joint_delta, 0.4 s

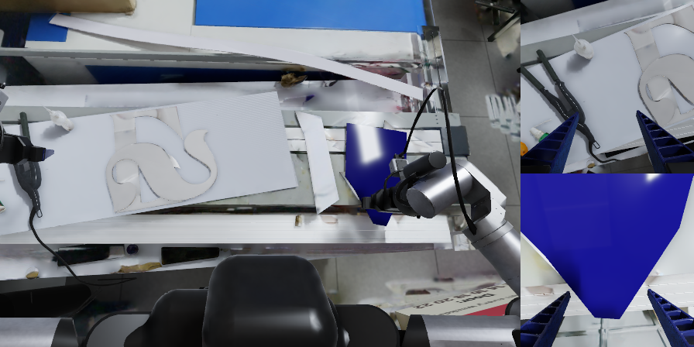R joints -77 -111 69 -121 -105 76 -55, 276 -380 21, 9 -1 -100, -6 -100 0, 100. L joints -82 110 -56 -83 110 87 97, 385 473 176, 37 -7 -93, -18 -98 0, 79. Camera 147 5 860, 26 -5 -96, -1 -100 5

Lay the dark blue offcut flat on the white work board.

R509510510501512483504501 L500500500500500500500501
